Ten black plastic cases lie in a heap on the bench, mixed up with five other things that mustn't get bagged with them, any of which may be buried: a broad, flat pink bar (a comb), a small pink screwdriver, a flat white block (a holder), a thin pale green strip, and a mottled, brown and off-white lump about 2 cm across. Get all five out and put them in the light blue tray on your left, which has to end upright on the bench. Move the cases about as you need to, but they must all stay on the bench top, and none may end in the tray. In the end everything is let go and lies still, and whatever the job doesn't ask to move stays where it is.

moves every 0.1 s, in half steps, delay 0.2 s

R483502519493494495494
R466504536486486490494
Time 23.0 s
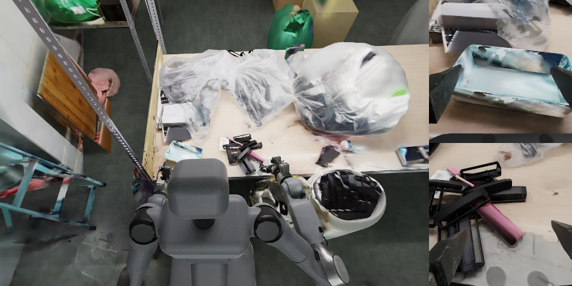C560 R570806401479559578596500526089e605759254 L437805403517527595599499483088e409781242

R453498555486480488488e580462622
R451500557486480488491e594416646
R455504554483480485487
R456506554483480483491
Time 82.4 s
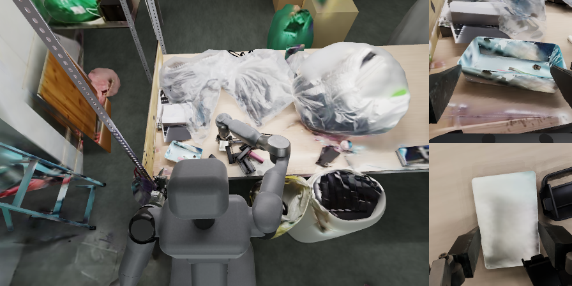C560 R509835443501600509599500488060e570735374 L433803388517527595599499483088e404765229

R469468509e481502505
R468454505
R472442503
R472434505
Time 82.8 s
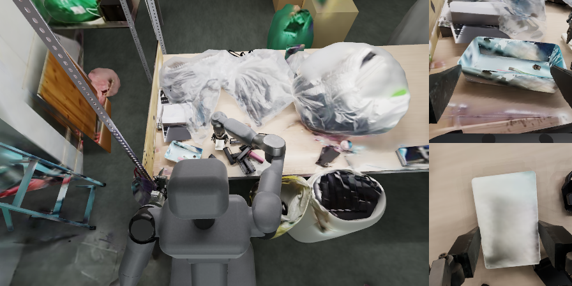C560 R503832443501600508599499488060e565735376 L433803388517527595599499483088e404765229

R483456505
R491480506
R498494502
R500496502
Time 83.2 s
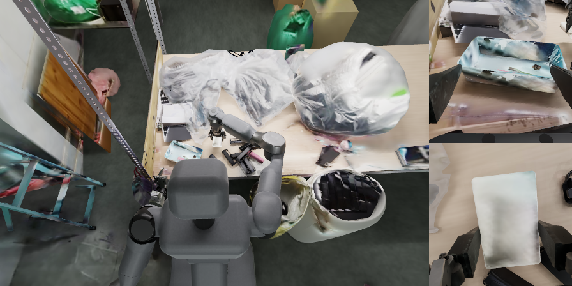C560 R499824443501600509599500488060e564732377 L433803388517527595599499483088e404765229

R500496502
R500496502
R500496502
R498496502
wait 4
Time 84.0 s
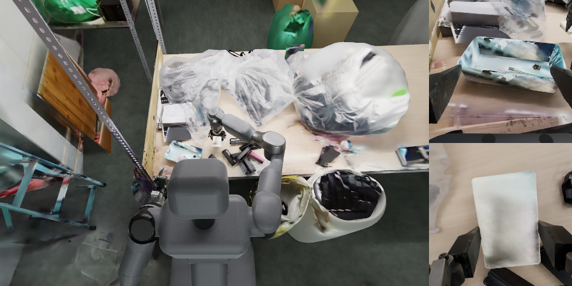C560 R499823444501600509599500488060e564732377 L433803388517527595599499483088e404765229

R482490489502486502490
R462482478504474501490
R446480471506466501490
R442484467506464501490
R439490464507462503490
R439492464507462503490e491462508
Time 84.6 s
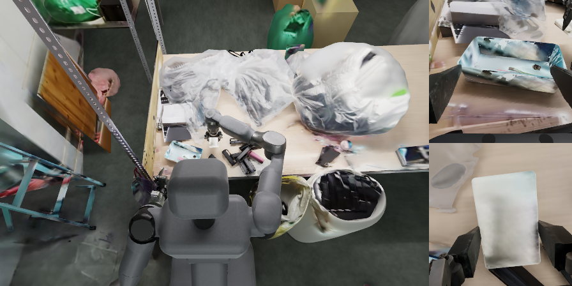C560 R491820440498599512600501506060e564730377 L433803388517527595599499483088e404765229

R441494461506464501490e482426513
R450490466508462499490
R452492470508462499490
R454492469508464497490
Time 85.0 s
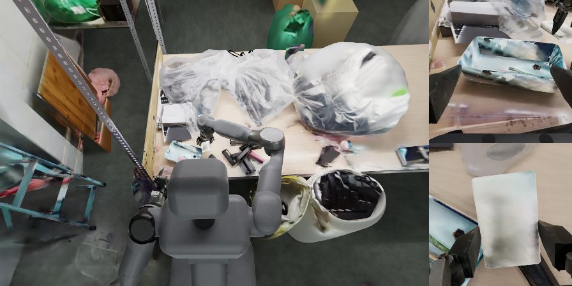C560 R479818433492599515596503528060e563724378 L433803388517527595599499483088e404765229

R452492468508464497490
R450492466508462499490
R452494468508462499490
R452496466506464499490
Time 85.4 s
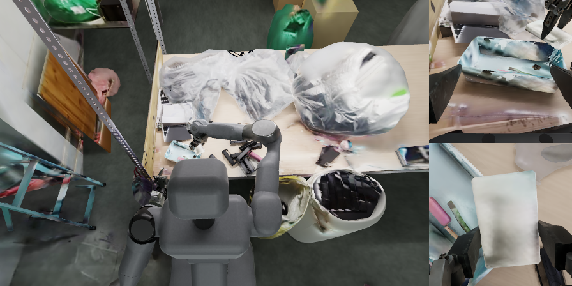C560 R466816426486598517584502555060e554707380 L433803388517527595599499483088e404765229

R458510471506468499490
R465524475506474499490
R482544481500486500490
R493550485e476512502
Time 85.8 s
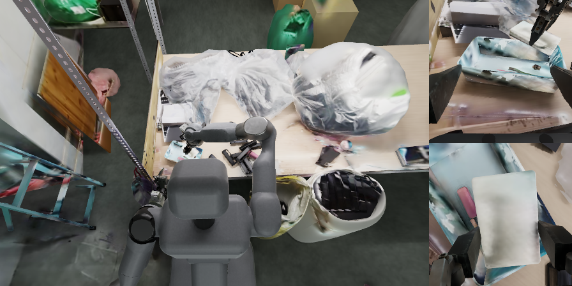C560 R456815421482596519568498573060e546700380 L433803388517527595599499483088e404765229

R503546495e476506502
R504532501
R505524503
R502524500
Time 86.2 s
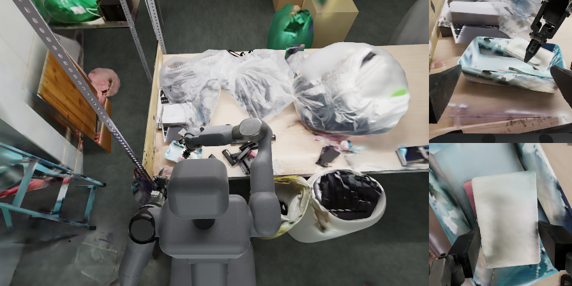C560 R454823418480596518565499576060e543702381 L433803388517527595599499483088e404765229

R502524498
R502522498
R504520499
R504520499
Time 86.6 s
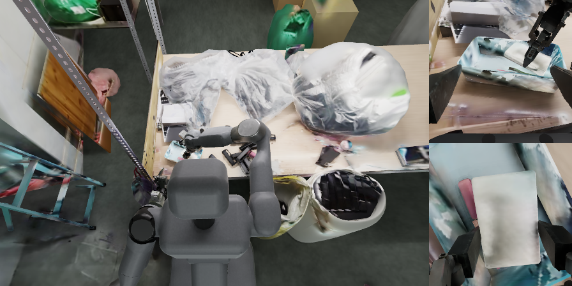C560 R454827419481596518565499576060e542704381 L433803388517527595599499483088e404765229

R502520498
R502514498500500500514e492500499
R502508498500500500512e492496499
R504502499500500498510
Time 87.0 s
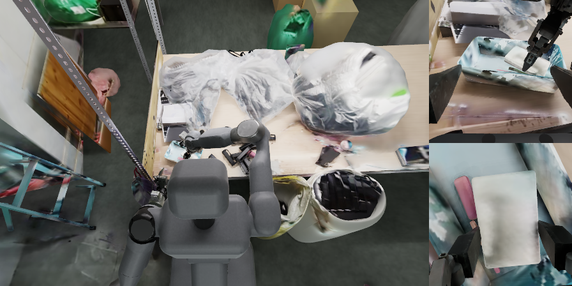C560 R454830419481596518565499576060e541706381 L433803388517527595599499483088e404765229

hold
hold
R504502501
R504502501
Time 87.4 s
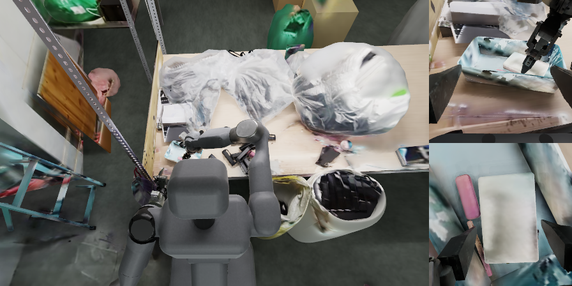C560 R454830418481597518565499576070e540705381 L433803388517527595599499483088e404765229

hold
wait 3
R502476502
R506450501
R521440503502490500500
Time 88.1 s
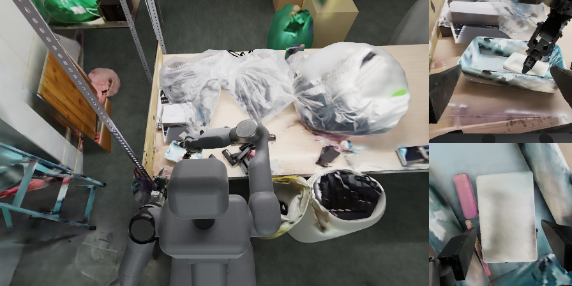C560 R455830418481597518565499576070e541705381 L433803388517527595599499483088e404765229

R535448500502480498500
R555470499499472494500
R567486501501466494500
R578496503501466492500
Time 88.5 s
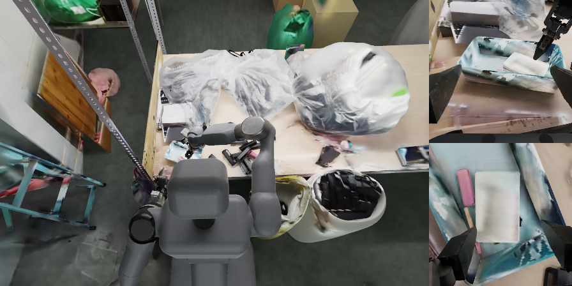C560 R460820419481597516557498582070e546697380 L433803388517527595599499483088e404765229

R579498499499468492500e515448483
R577498501499468492500e507446483
R582496504502466489500
R578498503501468492495
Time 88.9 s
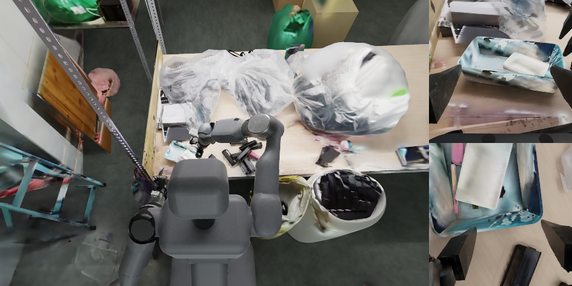C560 R474819419482598511534496594070e551689377 L433803388517527595599499483088e404765229

R575500499499468494495
R577500501501468494495
R577498499501466492500
R577498499499466492500
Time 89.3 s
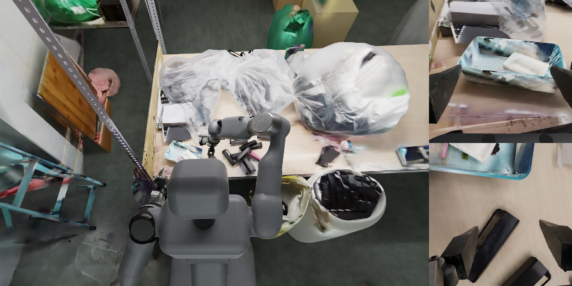C560 R489819419484598508509494599066e555682374 L433803388517527595599499483088e404765229

R575498501499468492500
R578498503501468492500e543500489
R576498503501468494500e549504490
R567498499497468496500
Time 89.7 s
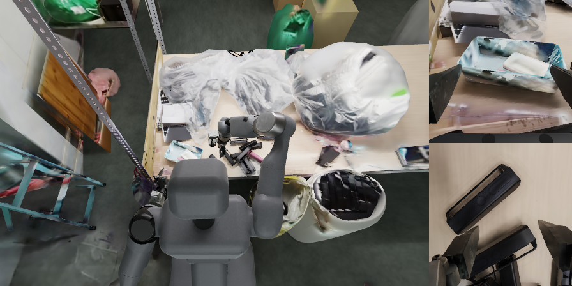C560 R504819420489599504483494598065e558678372 L433803388517527595599499483088e404765229

R570500496497466494500
R574498504501468494494e534498488
R576498503501468494494e538500487
R540498499500482498500
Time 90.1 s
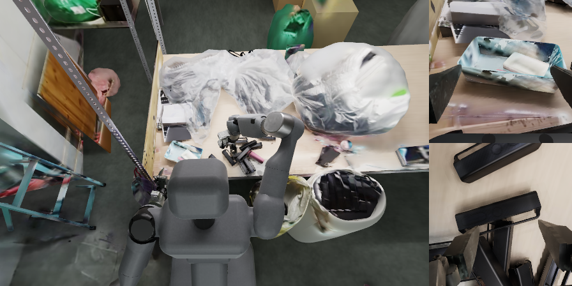C560 R519818420493600501459496591064e565678370 L433803388517527595599499483088e404765229

R535498500499486496500
R540498499499480496500
R547498500499480496500
R529498501500488498500
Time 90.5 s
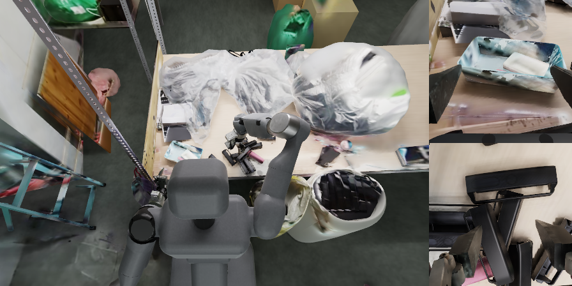C560 R528818420495600501446497584059e569678368 L433803388517527595599499483088e404765229

R521500503500492498500
R520500501500490498500
R522500500500490498500e517504495
R518498501502492498500e517504495
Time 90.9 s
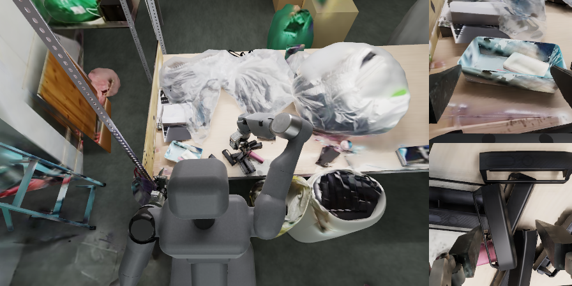C560 R534818420498600500437499578059e571677367 L433803388517527595599499483088e404765229

R510500500500494500500
R508500497498492500500
R512500498500492500500
R516500499500492500500
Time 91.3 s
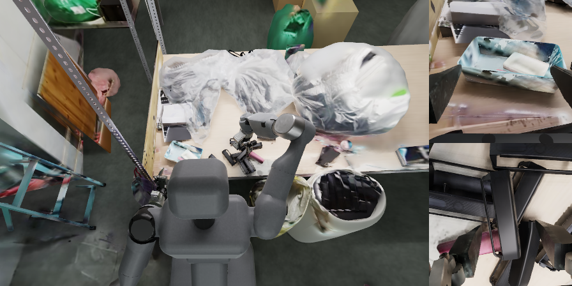C560 R539818420499600500433499574059e573677366 L433803388517527595599499483088e404765229

R508500499
hold
hold
hold
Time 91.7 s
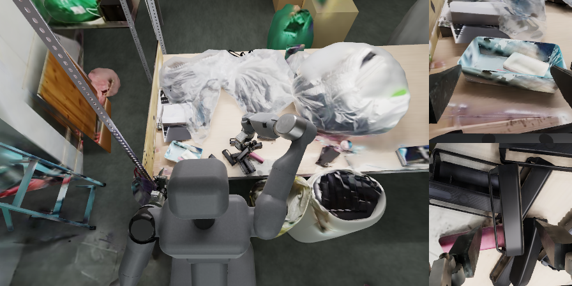C560 R541818420500600500429500570059e574677366 L433803388517527595599499483088e404765229

hold
R498516500
R498530498
R499540494
R499540494
R500540498
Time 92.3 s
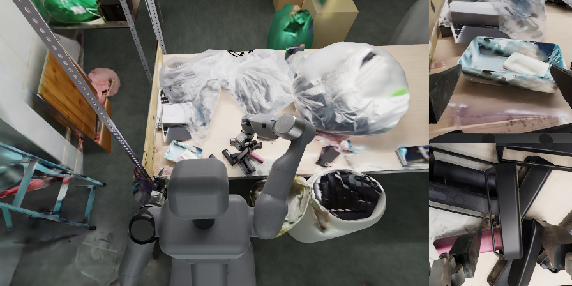C560 R541821421499600500429499570059e574679367 L433803388517527595599499483088e404765229

R500540498
R501532496
R501524496
R500512498500500498460
